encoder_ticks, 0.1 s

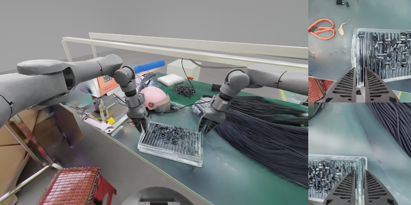R joints 13 -59 -94 -79 164 -51 -60, 394 -251 92, 6 20 -98, -28 -94 -21, 22. L joints -14 25 92 -53 -145 77 44, 398 89 91, -5 -20 -98, -28 -94 20, 23. Base. Camera -117 23 617, 84 0 -54, 0 -100 0
2190,1382,980,1149,3915,1464,1363,22,1890,2337,3093,1450,404,2927,2547,23,0,0,2048

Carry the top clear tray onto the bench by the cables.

2181,1375,980,1141,3901,1463,1382,22,1897,2374,3102,1381,373,2884,2579,22,0,0,2048
